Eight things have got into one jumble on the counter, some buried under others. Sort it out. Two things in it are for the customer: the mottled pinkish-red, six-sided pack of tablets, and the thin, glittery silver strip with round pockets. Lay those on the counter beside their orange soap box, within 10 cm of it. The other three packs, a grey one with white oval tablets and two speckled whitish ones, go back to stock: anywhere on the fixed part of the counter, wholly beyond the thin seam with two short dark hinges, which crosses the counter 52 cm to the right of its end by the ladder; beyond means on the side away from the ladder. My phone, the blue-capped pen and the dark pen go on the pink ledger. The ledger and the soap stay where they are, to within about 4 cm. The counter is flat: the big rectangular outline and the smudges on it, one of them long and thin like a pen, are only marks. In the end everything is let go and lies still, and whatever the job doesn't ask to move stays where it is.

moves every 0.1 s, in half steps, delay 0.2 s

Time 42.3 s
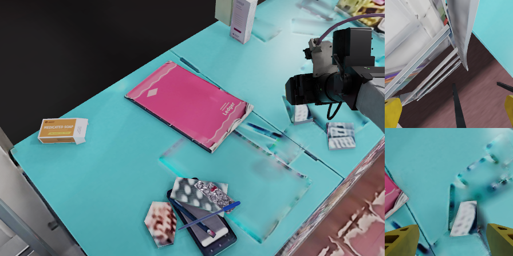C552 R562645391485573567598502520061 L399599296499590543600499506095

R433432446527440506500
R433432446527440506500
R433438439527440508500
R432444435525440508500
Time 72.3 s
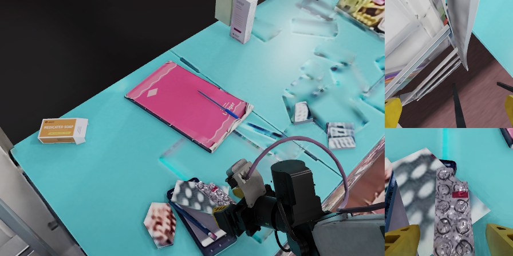C552 R514668333436560548567514573059 L399599296499590543600499506095

R500502500500500500489
R502502501500500500489
R503502499500500500489
R501502498500500500489
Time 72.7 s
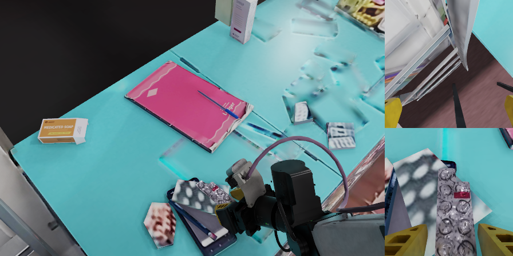C552 R514668333436560548567514573045 L399599296499590543600499506095

R501502498501500498489
R501502498499500497489
R503502499498500499494
R503502499498500499494
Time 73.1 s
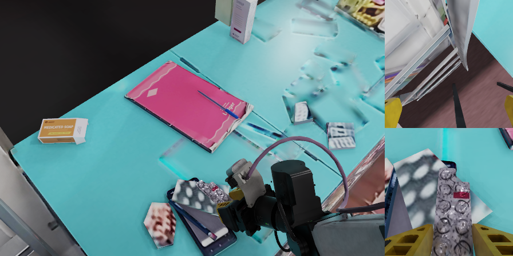C552 R514668333436560548567514573035 L399599296499590543600499506095

R503502499498500499494
R501502498499500497504
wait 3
R501480504504500501500
R499458510508500502500
R495426517515500505500
R490394526523500507500
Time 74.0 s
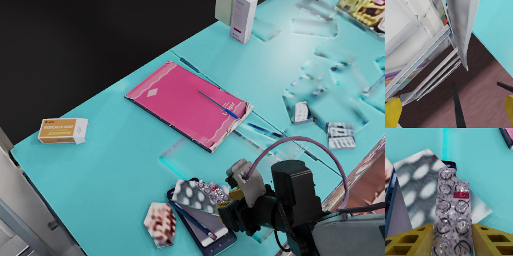C552 R514668333436560548567514573035 L399599296499590543600499506095

R476376536529500509500
R462376542529500509500
R438406537522500505500
R422432528514500502500
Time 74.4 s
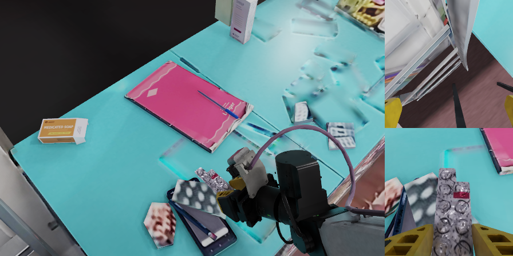C552 R513657336434554553567509574035 L399599296499590543600499506095

R430454522508500502500
R432476523
R431494525498504499500
R419500525
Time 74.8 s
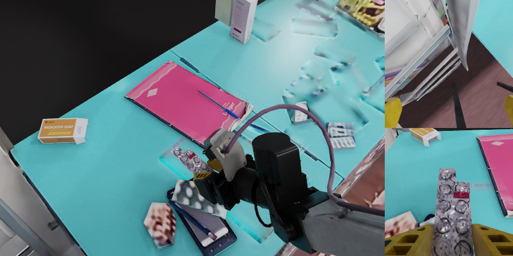C552 R501647340432548555565504576035 L399599296499590543600499506095

R438494518
R437490520500506500500
R434490523501506498500
R418490529
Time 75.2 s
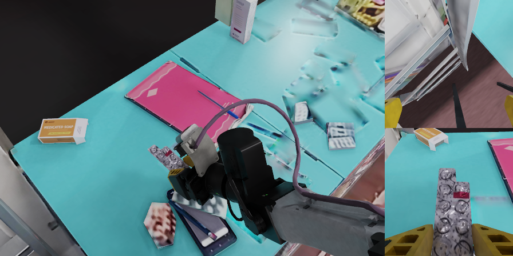C552 R490648342432550554564504577035 L399599296499590543600499506095

R434492517
R438496516
R437496522499504497500
R420492529
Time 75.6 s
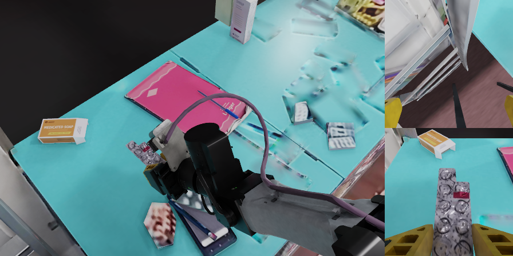C552 R478648344433550554564503577035 L399599296499590543600499506095

R434492517
R436496511
R434498515497504497500
R417496524
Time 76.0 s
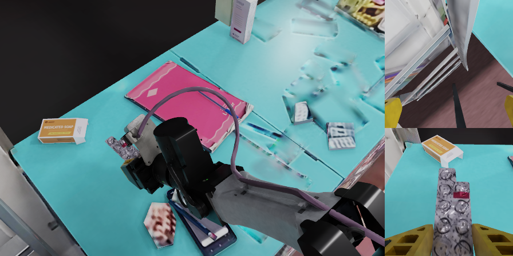C552 R467648347433551554564502577035 L399599296499590543600499506095

R434496515
R436500509
R435504513
R419500523499504497500
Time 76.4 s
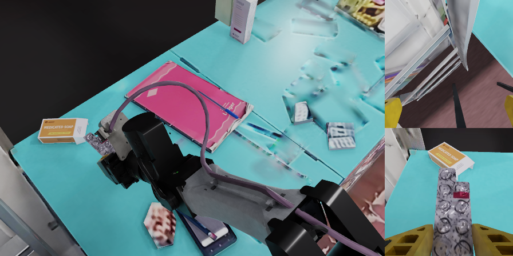C552 R455648350434552554564501577035 L399599296499590543600499506095

R437500514
R439508508497502495500
R436514509495502494500
R433514514495502496500
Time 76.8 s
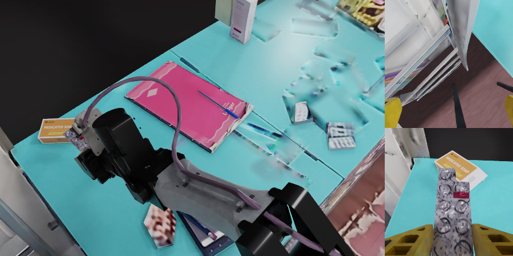C552 R444649352434552554563501577035 L399599296499590543600499506095

R441540507492502493500
R454564498489502488500
R473556498491504489500
R491562495491504489500
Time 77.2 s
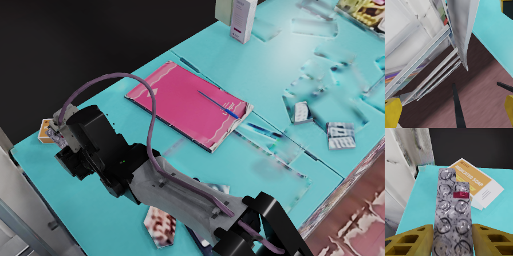C552 R433651355434553553563500578035 L399599296499590543600499506095

R502556492490504491500
R501542498495504494500
R497536501497502497500
R496522501
